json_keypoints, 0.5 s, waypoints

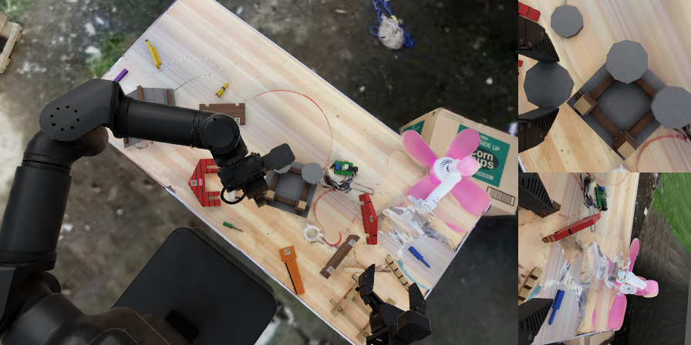R 473 -354 131, 76 19 -61, 23 -97 -2, 108. L 421 74 102, 0 0 -100, -44 -90 0, 63. Camera 342 -12 985, 14 11 -98, 62 -78 0
{"right": {"points": [381.5, -377.1, 205.2, 458.4, -291.8, 132.5, 488.1, -416.0, 130.4]}, "left": {"points": [420.8, 74.5, 222.0, 402.5, 36.6, 102.2, 439.2, 111.4, 101.9]}}

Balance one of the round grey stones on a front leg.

{"left": {"points": [436.8, 32.2, 221.2, 427.7, 12.4, 101.3, 448.8, 49.6, 101.1]}}
